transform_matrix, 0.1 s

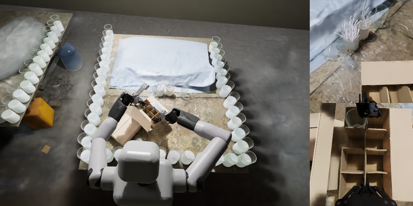R 473 -58 143, 34 33 -88, 70 -71 0, 1. L 622 46 142, 40 -41 -82, -71 -70 0, 1. Camera -105 -32 1320, 52 -1 -85, 3 -100 2
right matrix: 0.624 0.702 0.344 0.473 0.617 -0.713 0.335 -0.058 0.480 0.003 -0.877 0.143; gripper: 0.001
left matrix: 0.576 -0.713 0.399 0.622 -0.582 -0.701 -0.412 0.046 0.574 0.005 -0.819 0.142; gripper: 0.001

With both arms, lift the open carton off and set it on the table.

right matrix: 0.625 0.701 0.344 0.479 0.615 -0.713 0.336 -0.073 0.481 0.002 -0.877 0.139; gripper: 0.000
left matrix: 0.572 -0.715 0.401 0.628 -0.588 -0.699 -0.406 0.032 0.571 -0.004 -0.821 0.137; gripper: 0.000
